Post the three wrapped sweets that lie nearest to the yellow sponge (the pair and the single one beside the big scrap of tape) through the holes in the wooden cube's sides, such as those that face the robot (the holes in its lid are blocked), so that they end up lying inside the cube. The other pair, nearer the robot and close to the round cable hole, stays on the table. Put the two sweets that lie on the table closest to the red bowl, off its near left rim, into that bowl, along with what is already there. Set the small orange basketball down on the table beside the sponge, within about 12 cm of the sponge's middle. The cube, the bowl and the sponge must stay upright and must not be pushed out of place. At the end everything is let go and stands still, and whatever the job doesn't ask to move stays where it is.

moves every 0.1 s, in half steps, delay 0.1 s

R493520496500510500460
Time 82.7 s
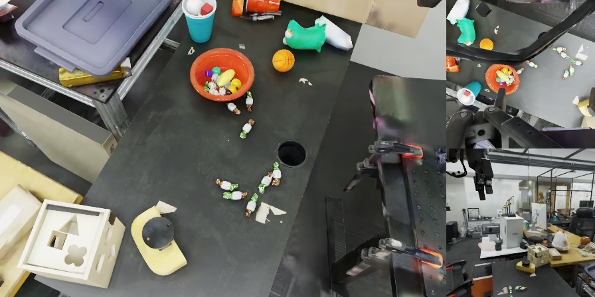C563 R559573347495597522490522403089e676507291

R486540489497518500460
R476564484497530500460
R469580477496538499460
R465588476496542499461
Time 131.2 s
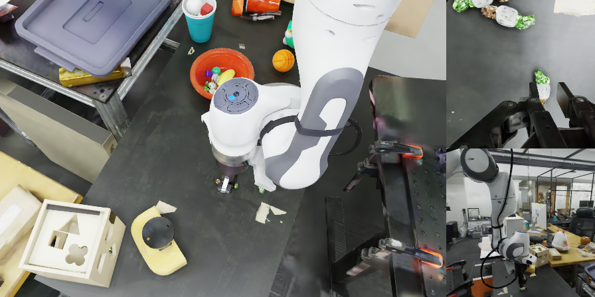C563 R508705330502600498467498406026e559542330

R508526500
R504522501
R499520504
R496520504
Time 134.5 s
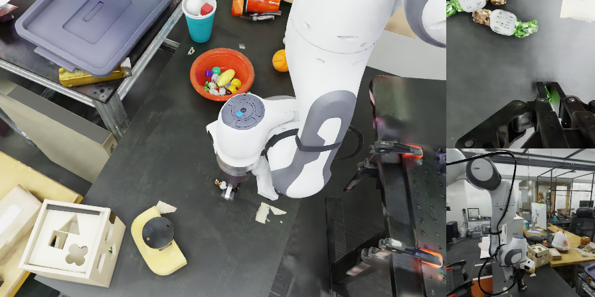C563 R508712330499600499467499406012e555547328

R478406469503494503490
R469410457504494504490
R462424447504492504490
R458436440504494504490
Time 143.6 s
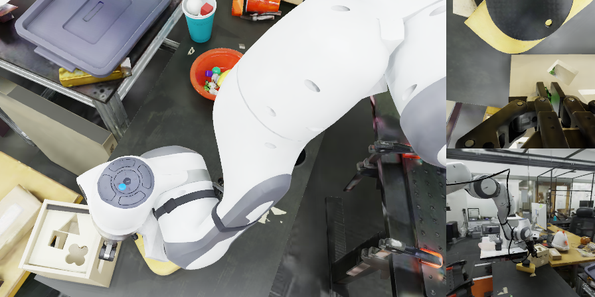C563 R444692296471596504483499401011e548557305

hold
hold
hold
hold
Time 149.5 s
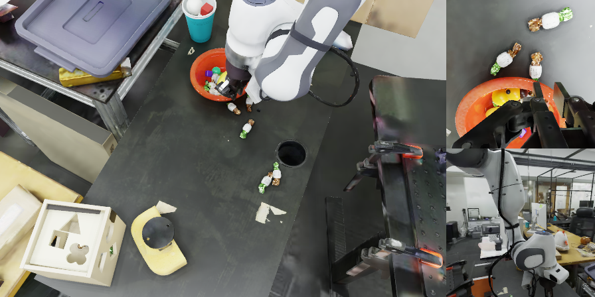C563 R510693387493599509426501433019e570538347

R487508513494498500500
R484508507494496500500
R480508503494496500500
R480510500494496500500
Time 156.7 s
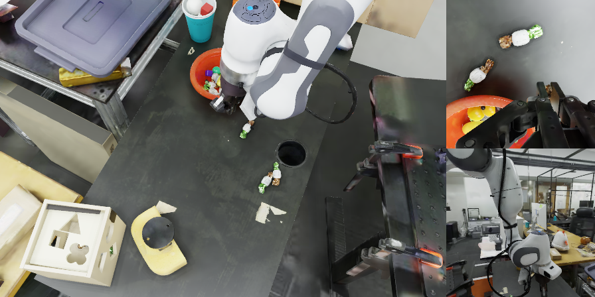C563 R506694377492599507425498434010e567538343

R471482579496548493490
R460504587497550494490
R453518592497550494490
R450532592499548496490
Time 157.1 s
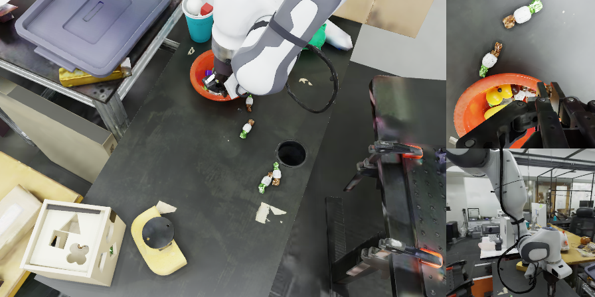C563 R503690387495600506413499451010e568538344

R450538589497546497490
R458534569499536499490
R464534561499530499490
R467532552500528497490
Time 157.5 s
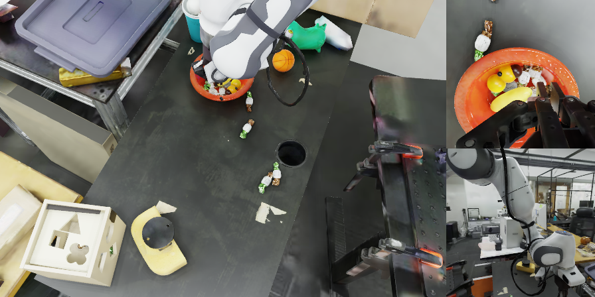C563 R498694397497600505405499469010e566547347

R471530548500526497490
R473524541500522497490
R479524532500518497490
R483522525500514497490
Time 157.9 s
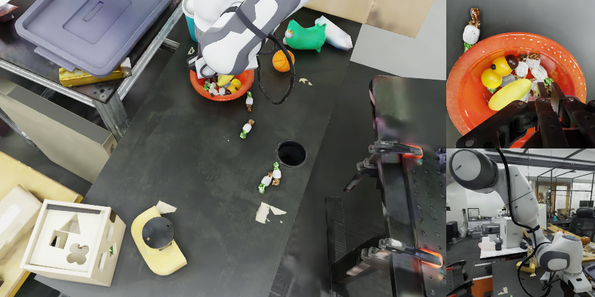C563 R495698402498600504402499478010e565553349

R486520520500512497490
R489520517500510497490
R490518518500510497490
R491518517501510496490
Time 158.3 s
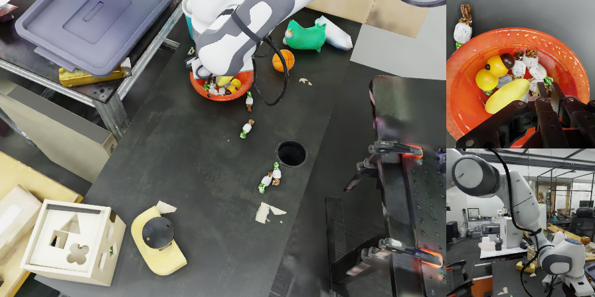C563 R494702403498600504402499481010e564558349

R491512517501508496490
R491506514503508497490
R493502513501506499490
R494498511501506499490
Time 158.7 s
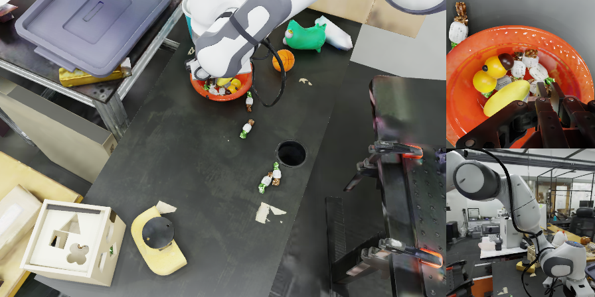C563 R494704404498600504402499483010e563560350

R494496511501506499490
R494496511
R494496508
R496498504
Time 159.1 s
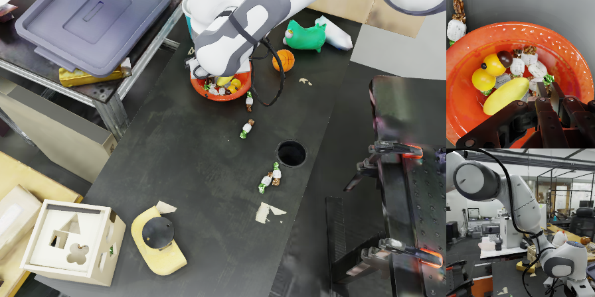C563 R493704405498600504401499484010e563561350

hold
hold
hold
hold
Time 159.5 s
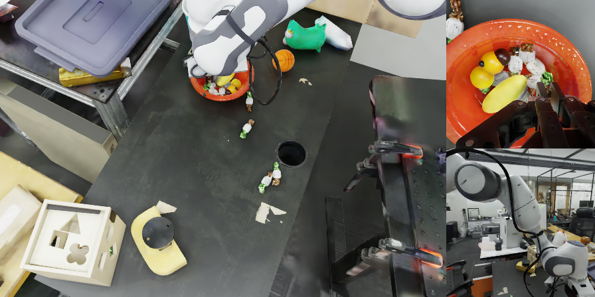C563 R492704405499600504401499485010e563561349

hold
hold
hold
hold
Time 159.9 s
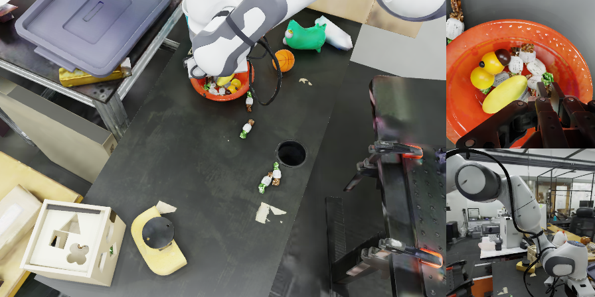C563 R493704405499600505401500485010e563561349

hold
R501500499500500500520
R501500499500500500520
R501500499500500500520
R501500499500500500511
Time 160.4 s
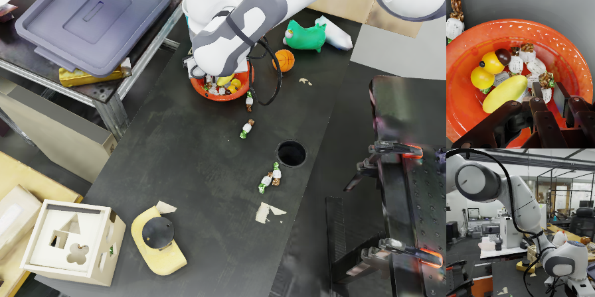C563 R493704405499600505401500485024e563561349

hold
hold
hold
hold
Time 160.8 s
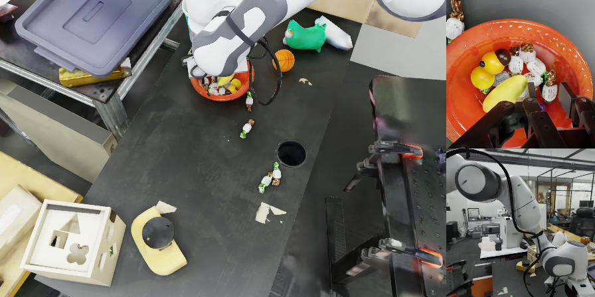C563 R493704405499600505401500485031e563561349

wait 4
R504478496
R509456494
R523438480503500500500
R538422468506500500500
R557420452508498500500
R571424441508498500500
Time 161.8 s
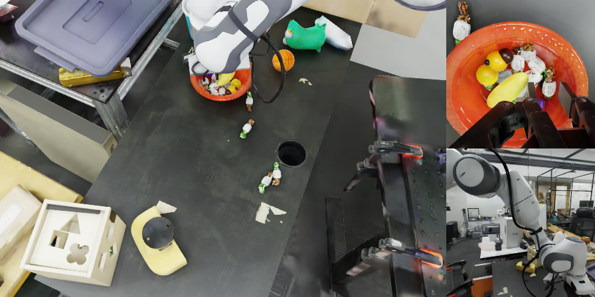C563 R494699404499600505401499485031e563555348

R583432433508498500500
R587436431508500500500
R588438430510500501500
R587436431511500500500
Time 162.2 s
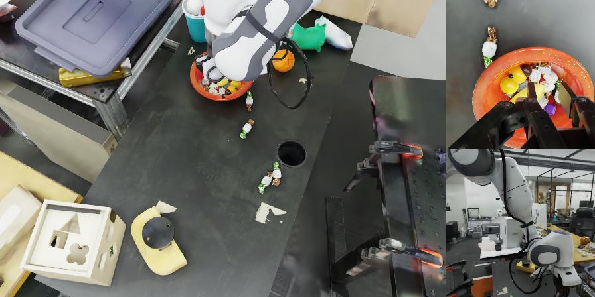C563 R503692396498600509401500486031e565543343

R587444431511498500500
R584450431511498500500
R573484445510498501500
R561514459508498503500
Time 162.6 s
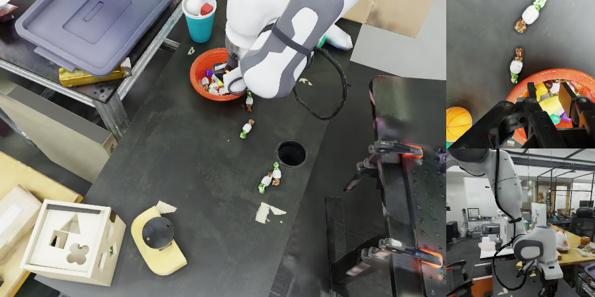C563 R514687388499599513401501486031e566533336

R540542480507496501500
R521560499506496503500
R504572513506496503500
R493580518506496503500
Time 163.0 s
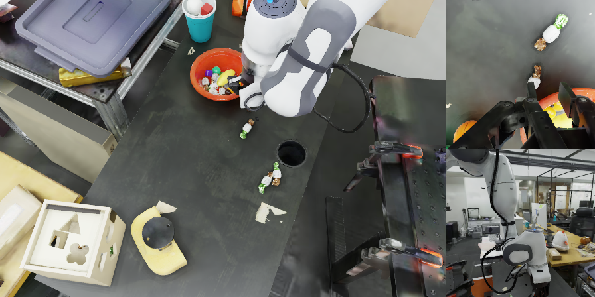C563 R521693383499599515401501486031e564534334

R484564521506498503500
R480560522504498504500
R479554524504498504500
R480550522504498504500
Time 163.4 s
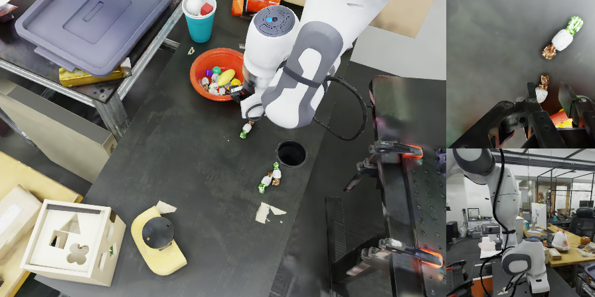C563 R522702384499599516401502486031e561542336

R481542521
R483538520
R483532517
R484528515
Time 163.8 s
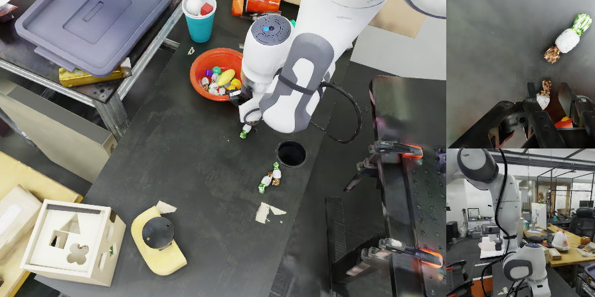C563 R522707386499599517401502486031e559547337

R484526515
R486526514
R484526513
R484524513
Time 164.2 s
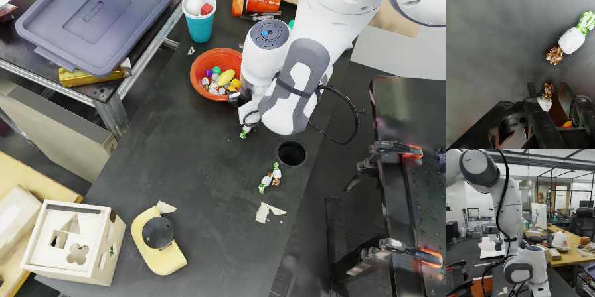C563 R521710386499598517401502486031e559550338

R484518510
R484512510
R484508507
R484506507
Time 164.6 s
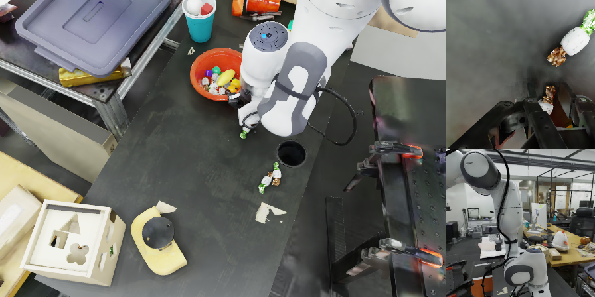C563 R521712387500598518401502486031e558552338

R486504506
R486504506
R489506506
R491506503
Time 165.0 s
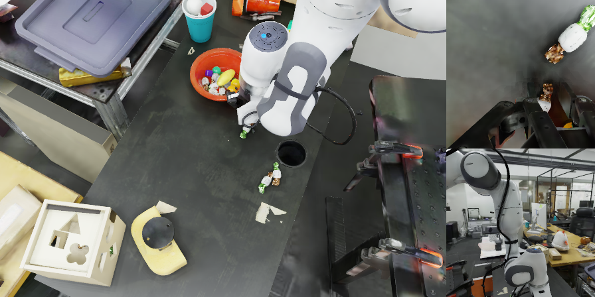C563 R520712388498598518401501486031e558553338

R494504500
R497502497
hold
hold
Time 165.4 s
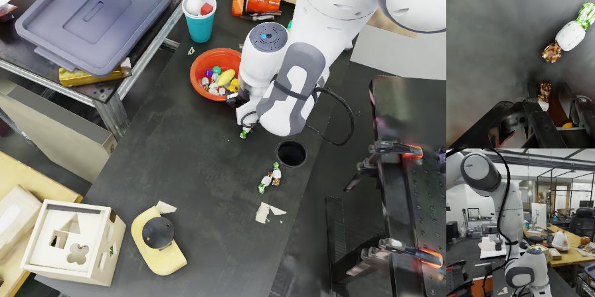C563 R520713388497598518401500486031e558554339

hold
hold
hold
R500498500500500500469
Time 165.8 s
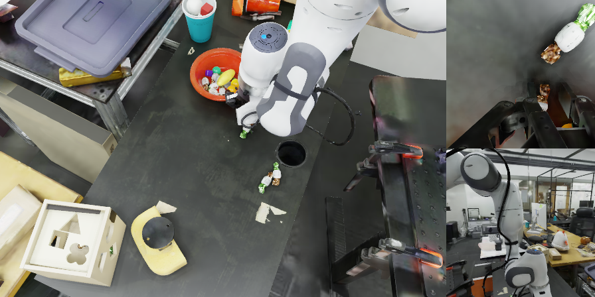C563 R519713388497598518401500485031e558554339

R501498499500500500469
R501498499500500500472
R501498499500500500482
R501498499500500500492
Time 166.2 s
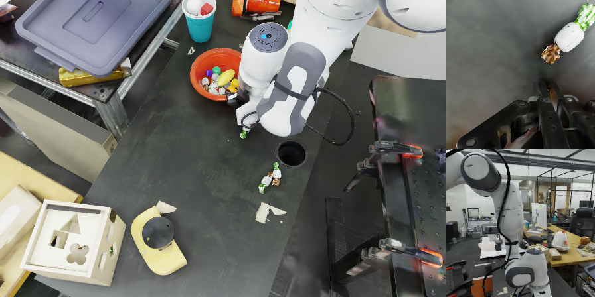C563 R519713388497598518401500485008e558554339

R501498499500500500492
R501498499500500500492
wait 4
R520490492
R535484485
R551470478
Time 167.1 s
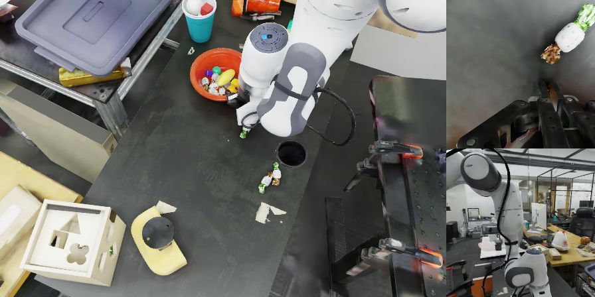C563 R520713388497598518401499485008e559553339

R561456474
R550434479
R535416485
R521404490
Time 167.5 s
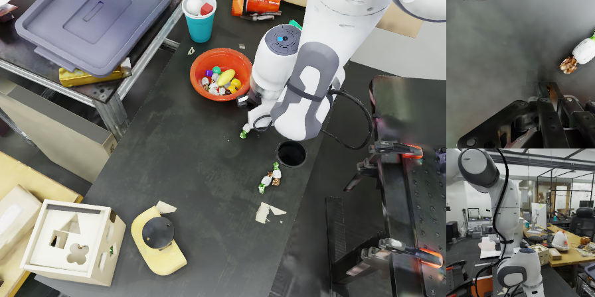C563 R526710384496598518401499486008e560549339

R516398493
R507400499
R503404503499500493492
R483424517497502491492
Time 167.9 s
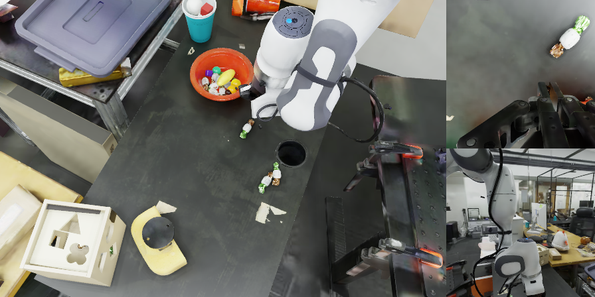C563 R525698384494598518401497487008e563538337

R464442529496506493492
R447470543496508493492
R436494555494510494492
R427514563493514496492
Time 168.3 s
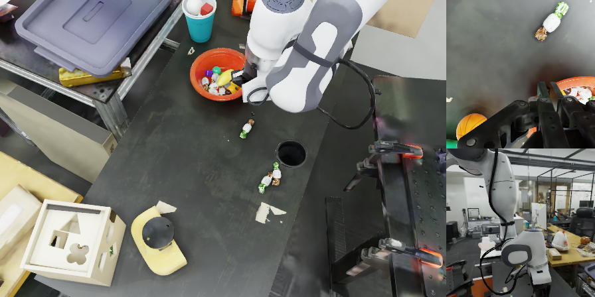C563 R520689387496599517401498489008e566533336

R422528566493516496492
R417540564492516497492
R413548563492516497492
R412552559490516499492
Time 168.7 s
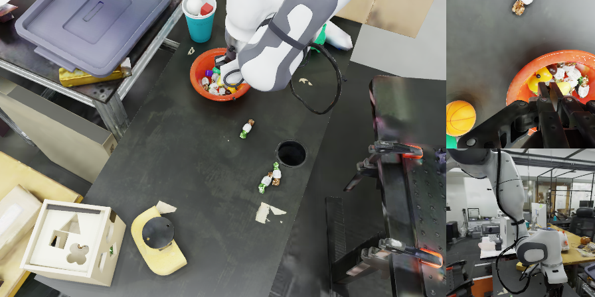C563 R511689396499599515400500494008e565537339

R413550555492516500492
R430544540492512500492
R439546532494512500492
R447546526493510499492
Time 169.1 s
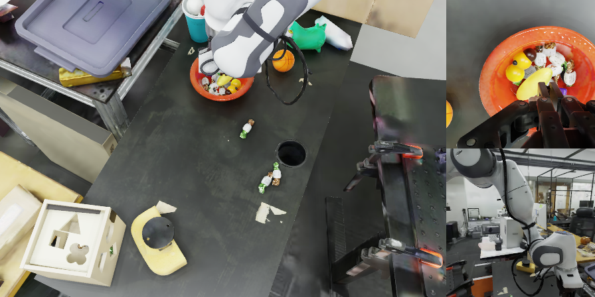C563 R502693404500599513400500500008e563547342

R450544521494510500492
R456540518494508500492
R465540510494506500492
R473538504494506500492
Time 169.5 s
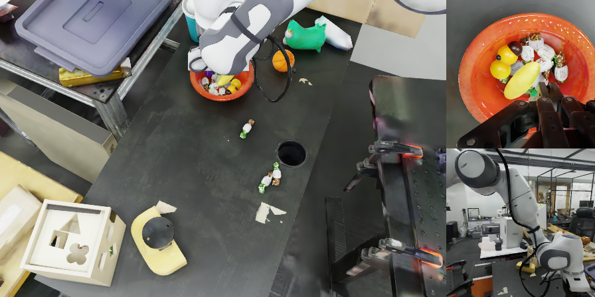C563 R497697408500599512400500503008e561554344

R477536500494506500492
R479534498494504500492
R480534497494504500492
R482534496494504500492
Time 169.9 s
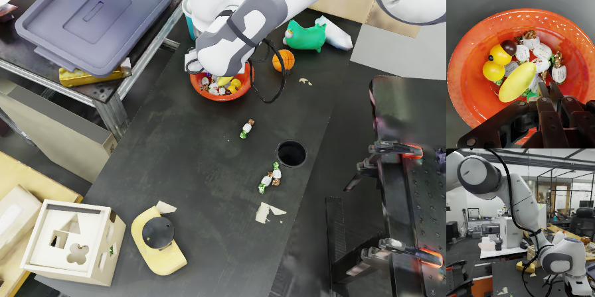C563 R496700409501599512400500504008e561558345

R484528496494504500492
R486522494494504500492
R486516494494504500492
R487512493494504500492
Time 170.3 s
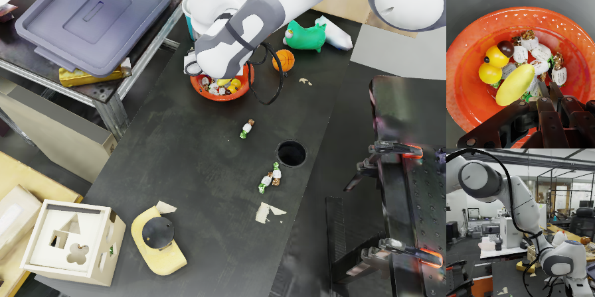C563 R495703409501599512400500504008e560561345

R487512490494504500492
R489510491
R493510496
R496506499
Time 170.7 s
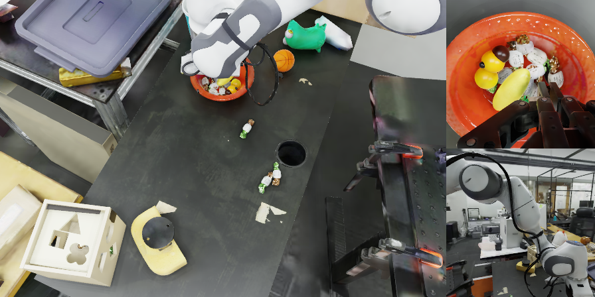C563 R494704408501600509400500507008e560562345

hold
hold
hold
R503496500
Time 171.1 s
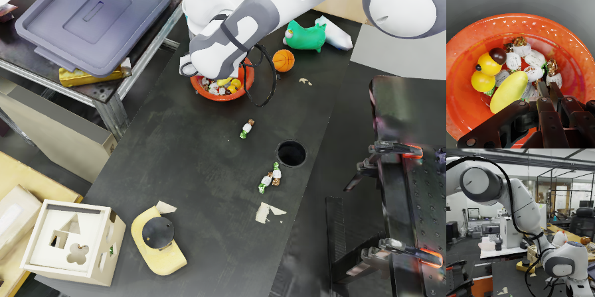C563 R493705408501600509400500507008e560563345

R503496500
R503498500
R503498500
R503498500
R503498500
R503498500
R503498500500498500514
R503498500500500500514
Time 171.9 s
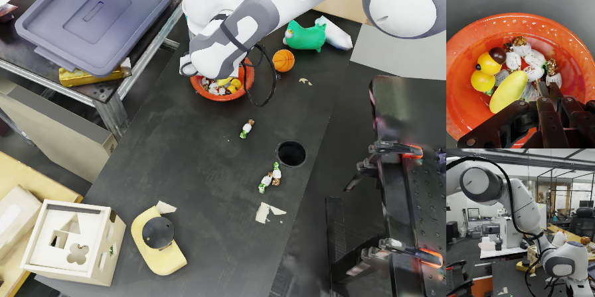C563 R493705408500600509400500506008e560563345

R503498500500500500514
R503498500500500500505
R503498500
R503498500
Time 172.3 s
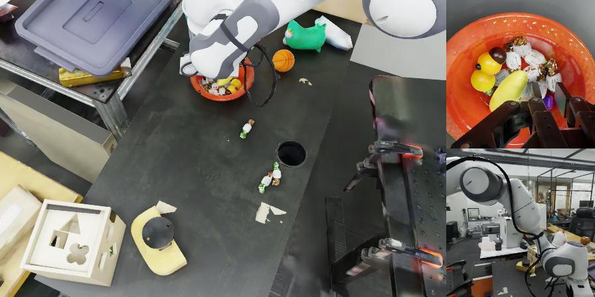C563 R493705408500600509400500506022e560563345

R503498500
R503498500
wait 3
R506476500
R510456501
R532444510497500500500
R554440517
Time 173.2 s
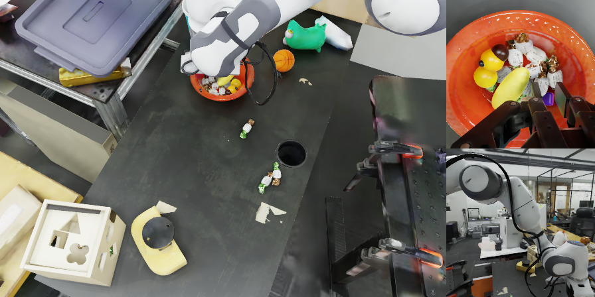C563 R494702409501600509400500506022e561561346

R578450525494500500500
R592462528494500500500
R595474528493500501500
R590480523494500503500
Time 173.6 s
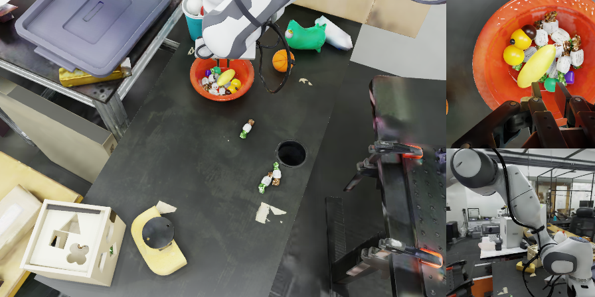C563 R504696414502600507400502506022e564553348

R585484520494500506500
R578484519494500506500
R576484520494500506500
R575482522494500506500
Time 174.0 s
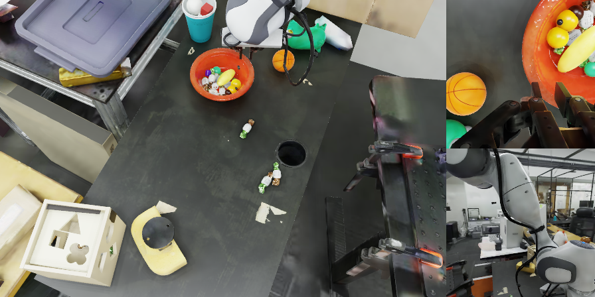C563 R519694419503600504400503506022e570547353

R573482523496500507500
R571482523496500507500
R547484516497500506500
R539486514
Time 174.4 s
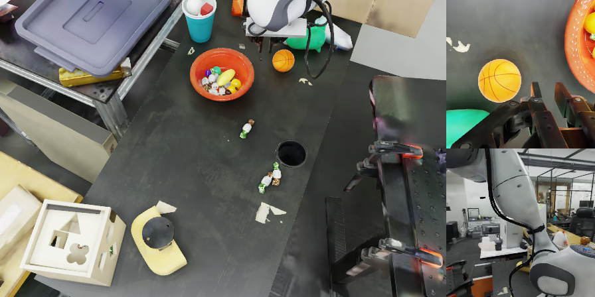C563 R532693423503600502400503506022e576543357

R531486512
R528488512500498506500
R524490510499500507500
R520490511499500507500
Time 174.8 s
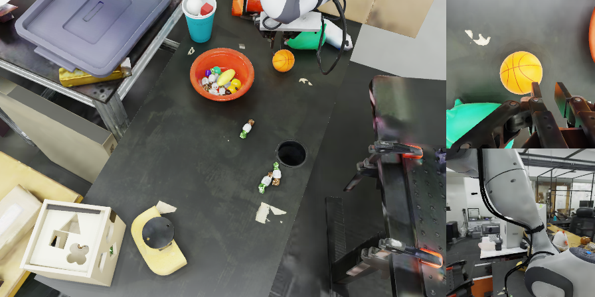C563 R539691425503600500400503506022e580541359

R514492511
R508492511
R506492509
R504494510
